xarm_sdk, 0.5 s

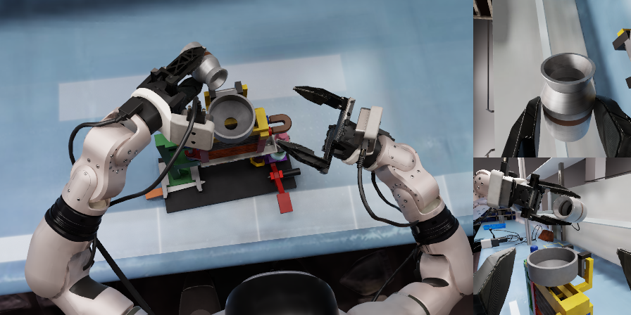R 316 -66 332, 42 87 26, 91 -42 -6, 82. L 394 61 361, 72 -62 -31, -31 11 -94, 42. Camera 86 37 952, 28 -3 -96, -10 -100 0
right.set_servo_cartesian([316.4, -66.4, 331.6, -13.0, -74.3, -102.4])
right.set_gripper_position(837)
left.set_servo_cartesian([393.8, 60.7, 361.0, -108.1, -6.7, -128.8])
left.set_gripper_position(422)

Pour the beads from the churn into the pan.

right.set_servo_cartesian([316.4, -66.5, 331.7, -12.9, -74.3, -102.5])
right.set_gripper_position(840)
left.set_servo_cartesian([419.4, 101.1, 398.4, -91.7, -24.5, -126.8])
left.set_gripper_position(0)
